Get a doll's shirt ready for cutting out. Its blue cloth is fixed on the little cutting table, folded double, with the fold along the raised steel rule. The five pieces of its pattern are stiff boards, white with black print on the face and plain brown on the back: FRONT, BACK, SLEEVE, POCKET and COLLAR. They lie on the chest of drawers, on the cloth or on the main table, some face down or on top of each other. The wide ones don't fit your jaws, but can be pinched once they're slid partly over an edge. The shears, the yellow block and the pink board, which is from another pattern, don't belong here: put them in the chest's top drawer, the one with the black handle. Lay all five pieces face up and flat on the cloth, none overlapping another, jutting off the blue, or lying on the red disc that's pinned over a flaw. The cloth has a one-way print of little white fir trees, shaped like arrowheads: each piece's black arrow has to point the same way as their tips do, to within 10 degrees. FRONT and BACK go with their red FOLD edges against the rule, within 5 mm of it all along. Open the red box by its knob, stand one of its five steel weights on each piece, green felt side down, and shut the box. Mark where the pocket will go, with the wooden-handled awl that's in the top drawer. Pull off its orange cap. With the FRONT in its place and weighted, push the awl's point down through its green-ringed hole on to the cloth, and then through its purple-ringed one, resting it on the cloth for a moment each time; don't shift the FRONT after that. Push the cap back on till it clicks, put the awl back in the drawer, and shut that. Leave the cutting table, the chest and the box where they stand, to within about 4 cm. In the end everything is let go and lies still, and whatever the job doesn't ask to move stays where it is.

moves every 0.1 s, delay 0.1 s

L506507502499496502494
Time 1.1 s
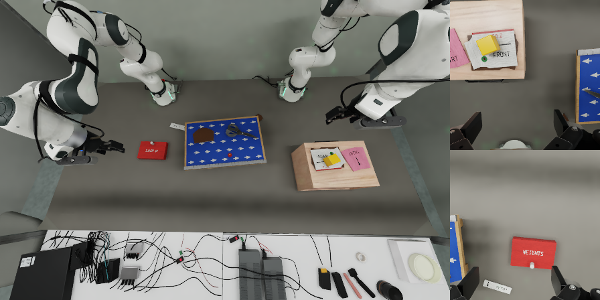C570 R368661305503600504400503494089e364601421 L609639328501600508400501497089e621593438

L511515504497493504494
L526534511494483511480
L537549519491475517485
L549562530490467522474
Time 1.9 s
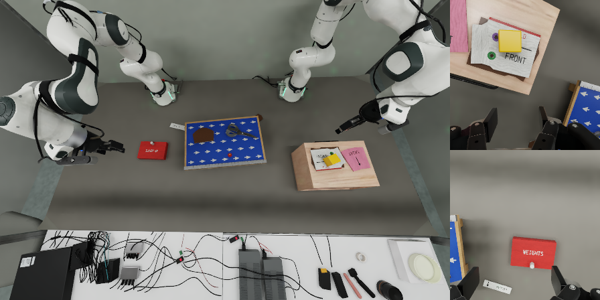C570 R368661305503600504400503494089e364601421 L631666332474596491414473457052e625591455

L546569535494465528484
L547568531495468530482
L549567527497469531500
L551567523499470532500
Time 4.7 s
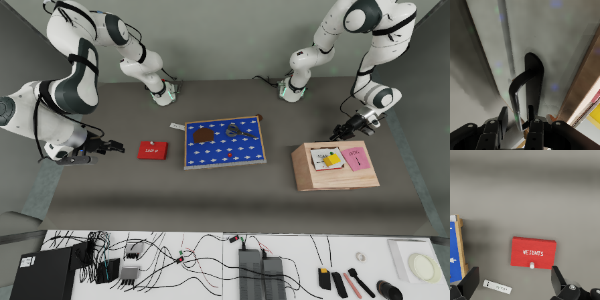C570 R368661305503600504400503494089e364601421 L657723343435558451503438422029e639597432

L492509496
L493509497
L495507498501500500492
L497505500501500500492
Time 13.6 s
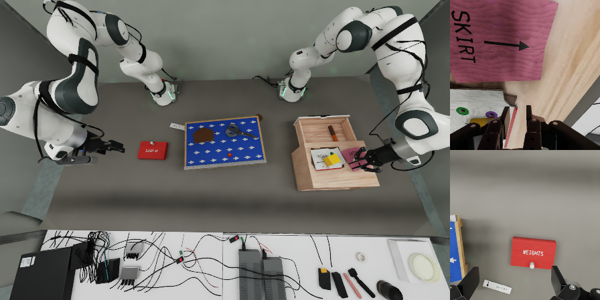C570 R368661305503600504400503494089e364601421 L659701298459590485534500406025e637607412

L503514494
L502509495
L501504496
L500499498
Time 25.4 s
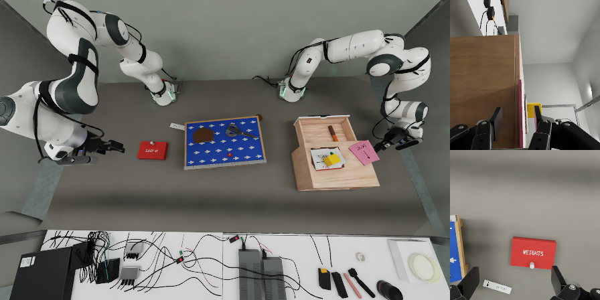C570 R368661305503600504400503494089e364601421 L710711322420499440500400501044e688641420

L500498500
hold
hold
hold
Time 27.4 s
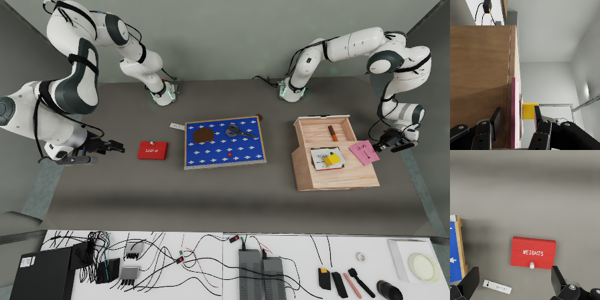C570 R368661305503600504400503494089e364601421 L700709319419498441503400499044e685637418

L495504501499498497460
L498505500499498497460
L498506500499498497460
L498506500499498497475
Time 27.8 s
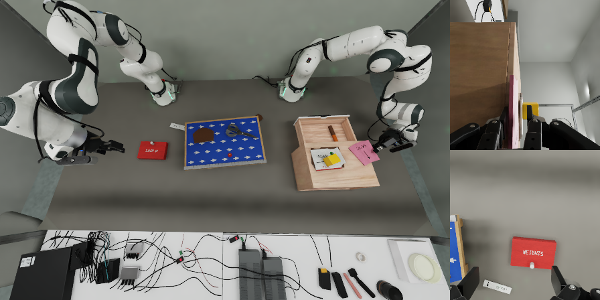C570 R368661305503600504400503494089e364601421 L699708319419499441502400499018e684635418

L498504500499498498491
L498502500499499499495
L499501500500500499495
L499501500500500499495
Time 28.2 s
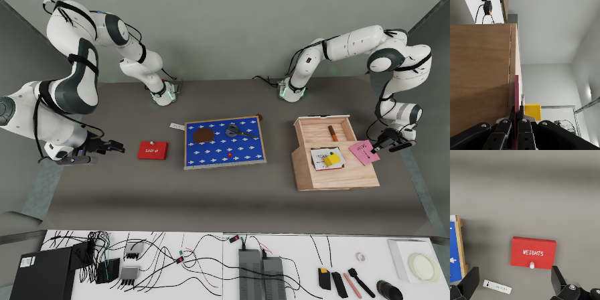C570 R368661305503600504400503494089e364601421 L699709319420499440501400500006e683634419

hold
hold
L500502500
L500502500
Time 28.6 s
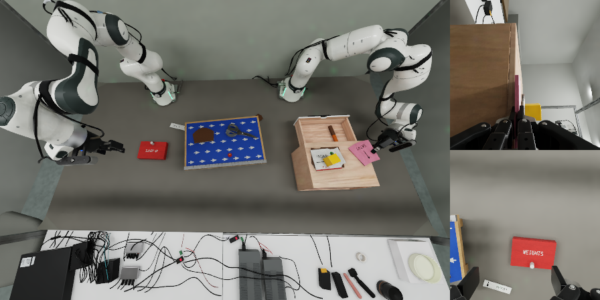C570 R368661305503600504400503494089e364601421 L698709319420499440501400500006e683633419

L500502500
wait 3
L503492500
L506483500
L498461507502502495495
L490440514503503491495
L464436528507506483495
L438442542511509477495
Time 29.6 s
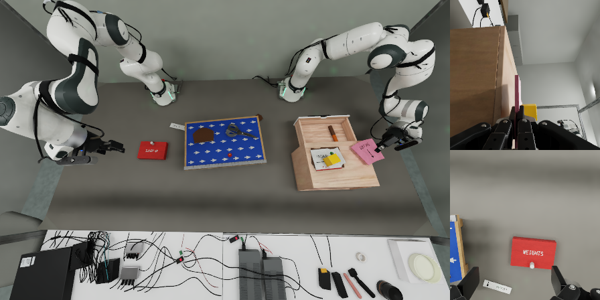C570 R368661305503600504400503494089e364601421 L699701319420503440495400502006e679627420

L418459552514510474495
L407472557513510473495
L403486561512510474495
L405496563511510475495
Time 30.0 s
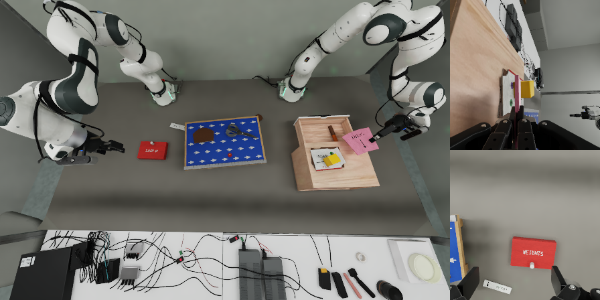C570 R368661305503600504400503494089e364601421 L678688329418528450471405493006e658605430

L408507563511511474495
L412513562511512473495
L423526555511512474495
L434537548511511475495
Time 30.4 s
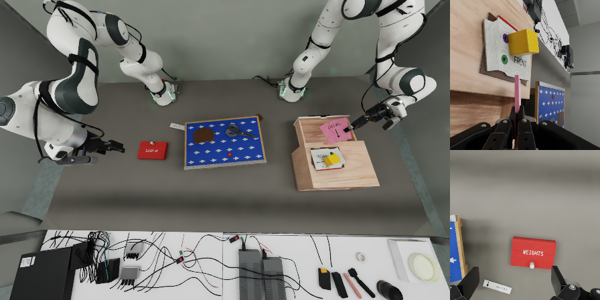C570 R368661305503600504400503494089e364601421 L651690345423552462448415490006e635593446

L459547534510507482495
L479552522508504488495
L496551512506502494495
L504548505504502497495
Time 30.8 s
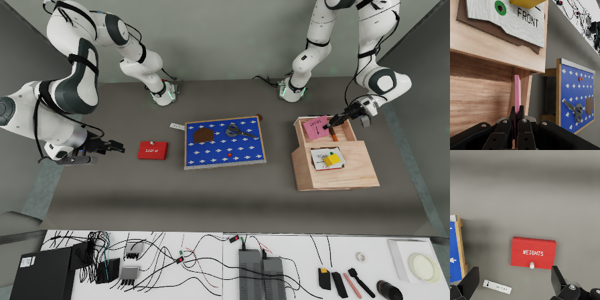C570 R368661305503600504400503494089e364601421 L636703355431567471434426488006e624591455

L506536499503502499495
L505527494
L503514491
L503506489
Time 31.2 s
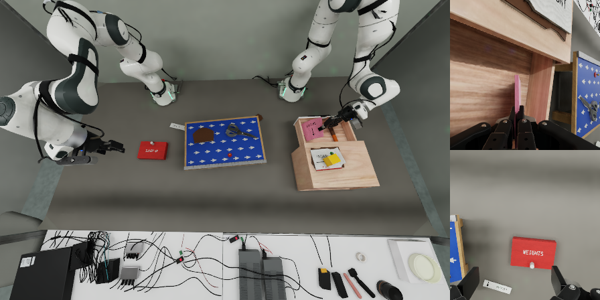C570 R368661305503600504400503494089e364601421 L636715358433569473432428487006e627591451

L502500488
L503499488
L503499488
L503499488
L502499488
L502499490
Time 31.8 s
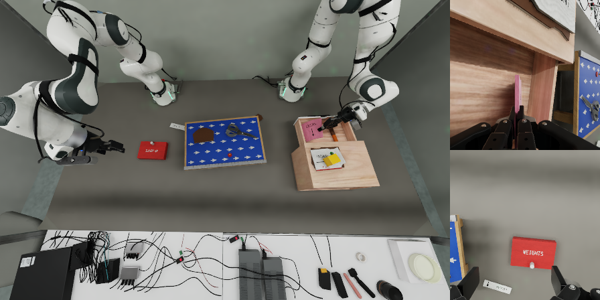C570 R368661305503600504400503494089e364601421 L636715357433569474432428487006e628591449

L502500494
L502500497
hold
L500499502
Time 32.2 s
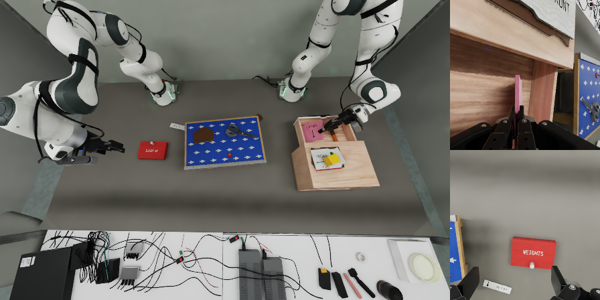C570 R368661305503600504400503494089e364601421 L637716355432569474432428488006e629592447

L500499503
L500499503
L500499503
L499499503
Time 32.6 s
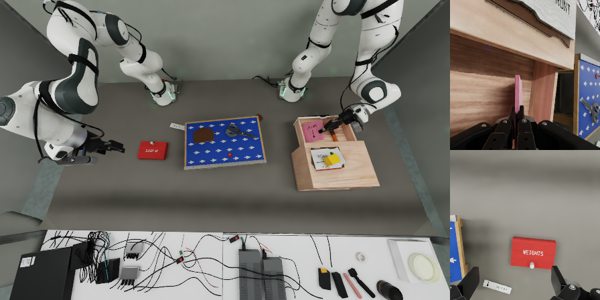C570 R368661305503600504400503494089e364601421 L637716355432569474432428487006e629592447

L498499502
L497499502
L497499502
L498499502
L499499502
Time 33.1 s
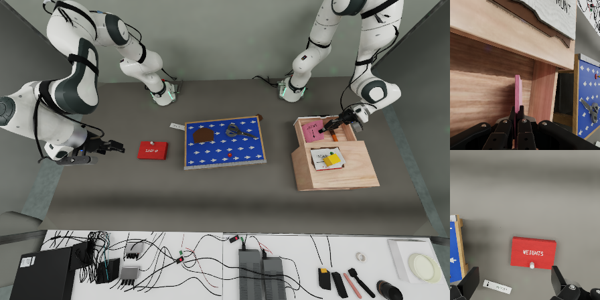C570 R368661305503600504400503494089e364601421 L637716355432569474432428487006e629592447

L499499502
L499499502
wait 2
L500499501499500499514
L500499501499500499511
L500499501499500499511
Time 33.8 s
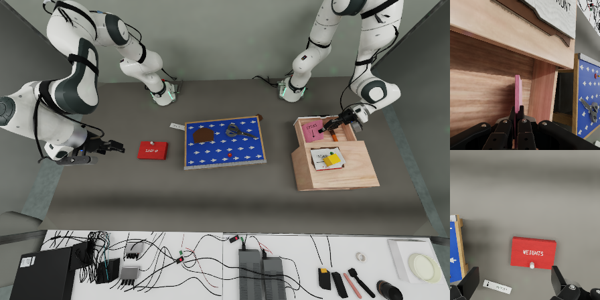C570 R368661305503600504400503494089e364601421 L637716355432568474432428487011e629592447

hold
hold
hold
hold
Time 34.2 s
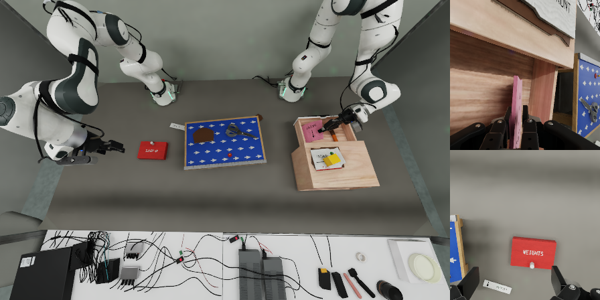C570 R368661305503600504400503494089e364601421 L637716355432568474432428487016e629592447

hold
hold
hold
L503502499500500500516
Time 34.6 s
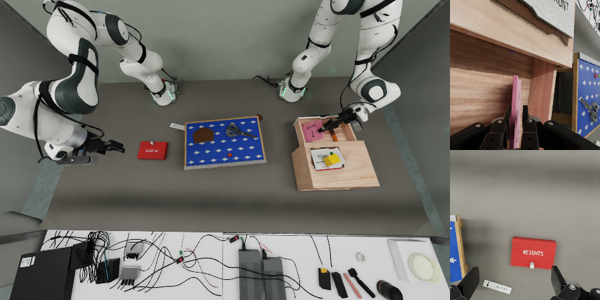C570 R368661305503600504400503494089e364601421 L637715356432569474432428487016e628591448

L504502499500500500516
L507507500500500500527
L510511500500501500514
L513517501500501500511
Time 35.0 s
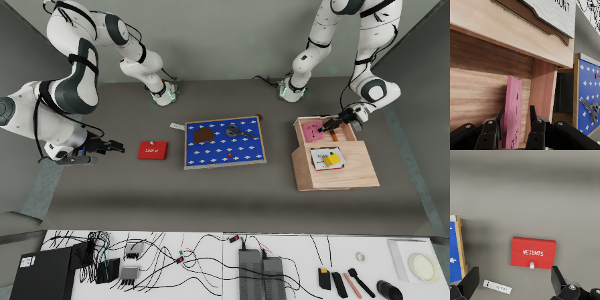C570 R368661305503600504400503494089e364601421 L637715356433569474432428487039e629592448

L516523502
L517529502
L517533501
L518527500
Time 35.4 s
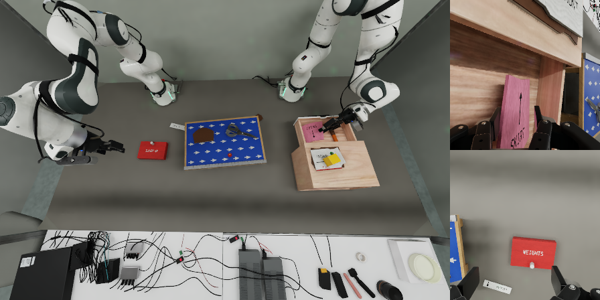C570 R368661305503600504400503494089e364601421 L640719357434570473431429488045e630592447

L519520499
L522512497
L526508497
L525506497
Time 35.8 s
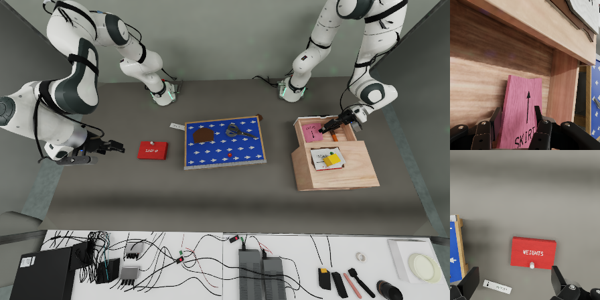C570 R368661305503600504400503494089e364601421 L643723358434569472431429487045e633593444

L522507499501502502500
L516507500502503502500
L511508501502504502500
L508508501503505502500
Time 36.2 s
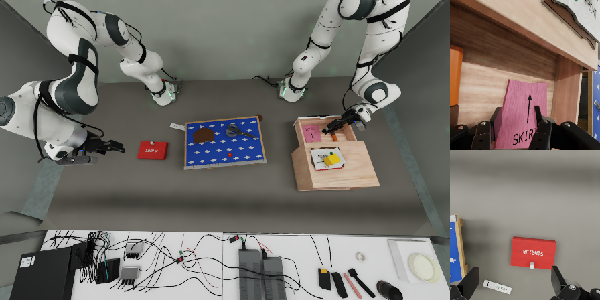C570 R368661305503600504400503494089e364601421 L648723357435569470431429486045e635593443

L507507501503505502500
L507507501503505502500
L507508501503504502500
L507508500503503502500
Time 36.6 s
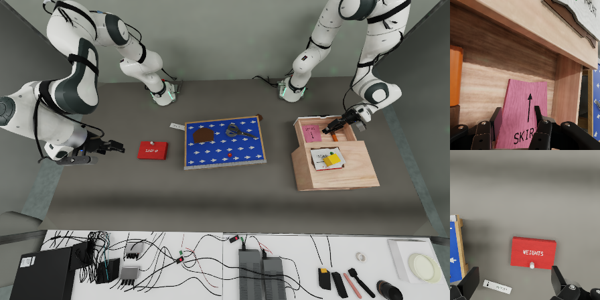C570 R368661305503600504400503494089e364601421 L648723358434569471431429487045e635593442

L506507500502502502500
L503505500
L500502500
hold
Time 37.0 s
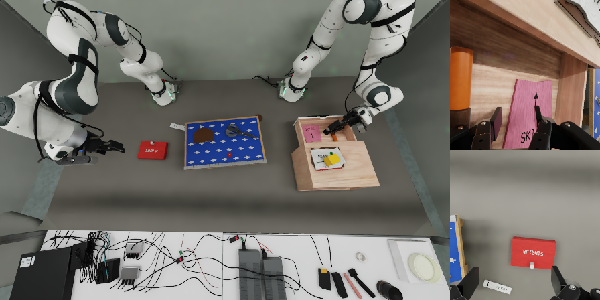C570 R368661305503600504400503494089e364601421 L650725357432569474432428487045e639594439

L498498501
L498498502
L498498502
L503492503
L508486504
L515460505
L521435505
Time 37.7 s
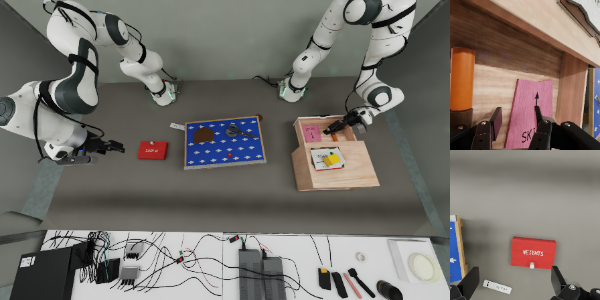C570 R368661305503600504400503494089e364601421 L651724358431568475432428488045e639594440

L496432504494507493500
L468438504489514486500
L435462504485521480506
L412483506482527476506
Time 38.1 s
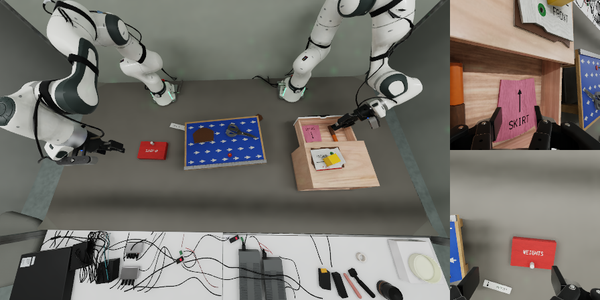C570 R368661305503600504400503494089e364601421 L651708357433570477428431499045e632592448

L403500509481530474507
L404508511480531474500
L407508510480532476507
L410506507479532478506
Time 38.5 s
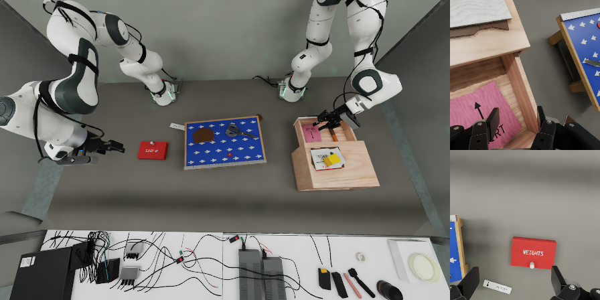C570 R368661305503600504400503494089e364601421 L623706358445582486420452536052e617591462

L412504505480533480507
L412503503482534481500
L413503503484535482500
L413504502485536482500
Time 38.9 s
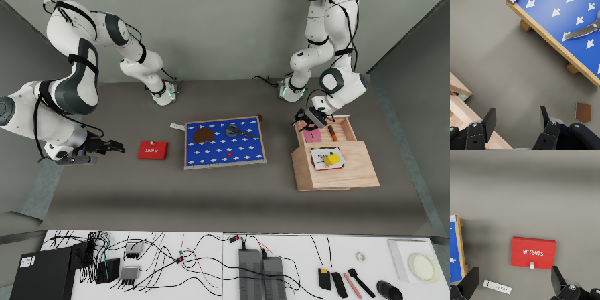C570 R368661305503600504400503494089e364601421 L595708359459591490433477571059e610593472

L415504500487537482500
L415503497489538482500
L412503493492539483500
L408505491495539485500
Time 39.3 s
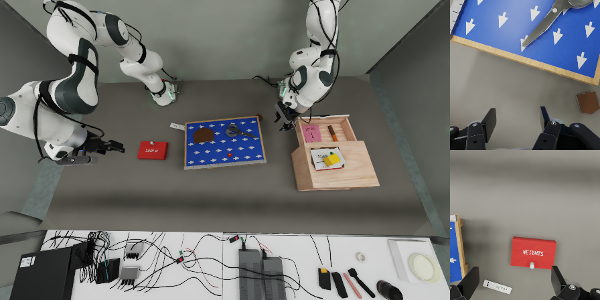C570 R368661305503600504400503494089e364601421 L570709363475597492465499594059e608593473

L404507489498539487500
L399509489501538489500
L411510489503532493500
L424510490505525497500
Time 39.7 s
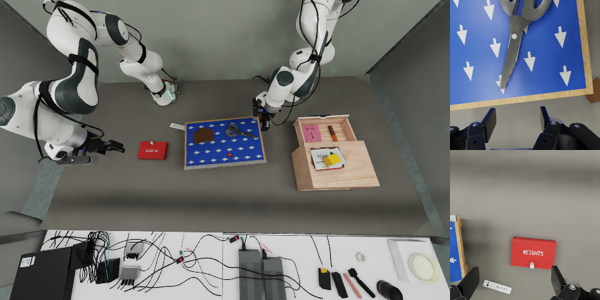C570 R368661305503600504400503494089e364601421 L546710363494600493508508599059e607593459

L438510491506520498500
L445510493506518497500
L450520498505514497500
L453530502505512498500
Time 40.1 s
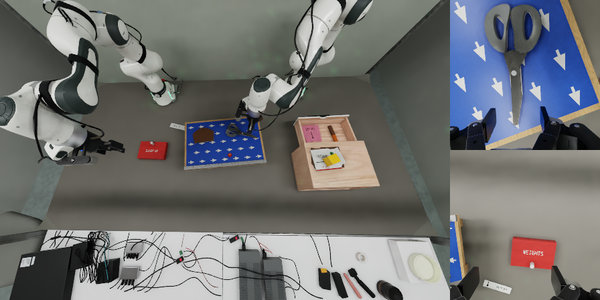C570 R368661305503600504400503494089e364601421 L530713360500600496533504594059e610595437

L465532503505507500500
L476529503504503501500
L485518501503500501500
L488508500
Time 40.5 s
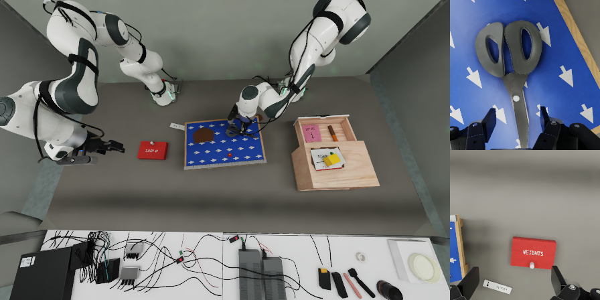C570 R368661305503600504400503494089e364601421 L523721360501600500542500591059e609600423

L488501500
L488498502
L489498502
L490499503
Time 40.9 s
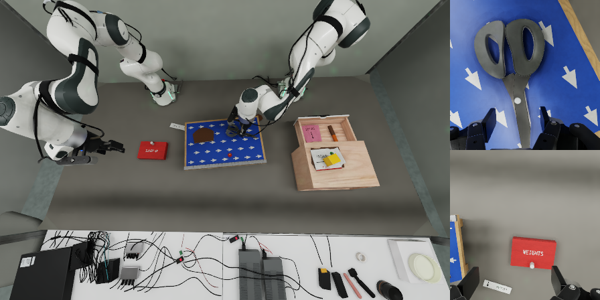C570 R368661305503600504400503494089e364601421 L523723360501600501542499591059e609601421

L491500502
L494501501
L497501500
L499502499
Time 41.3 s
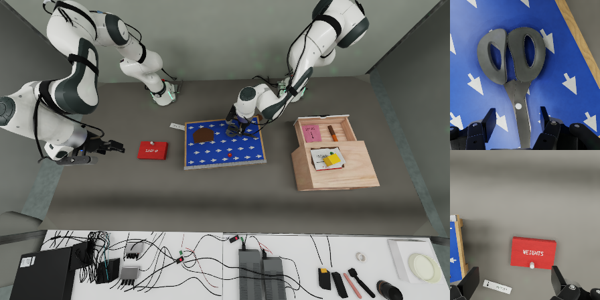C570 R368661305503600504400503494089e364601421 L520722360501600500541500591059e609601421

L499502499
hold
hold
hold
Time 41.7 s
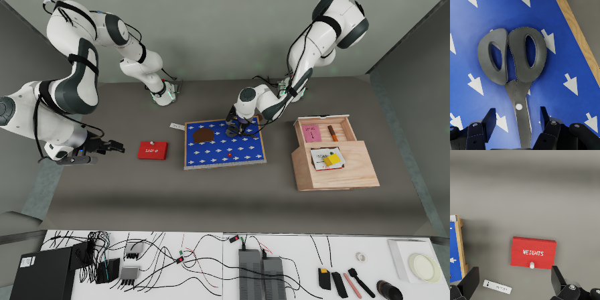C570 R368661305503600504400503494089e364601421 L520722360501600500540499592059e609602420

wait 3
L500503502
L500508503
L500513504
L500518504
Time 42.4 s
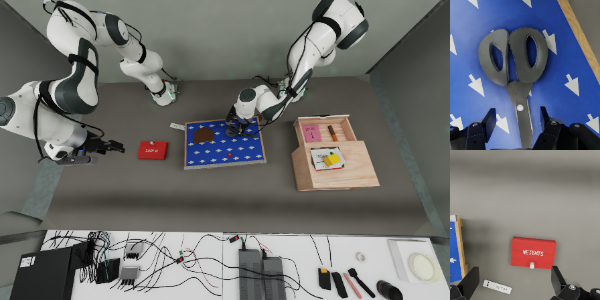C570 R368661305503600504400503494089e364601421 L520723360501600500541500591059e609602419

L501520504
L502519504
L503516504
L503512503
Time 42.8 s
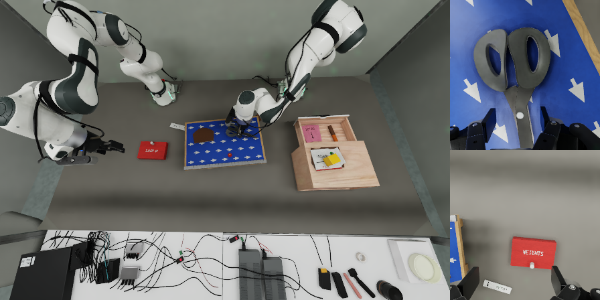C570 R368661305503600504400503494089e364601421 L519727360500600500541499591059e608604417

L504508503
L504505503
L504503503
L504502503
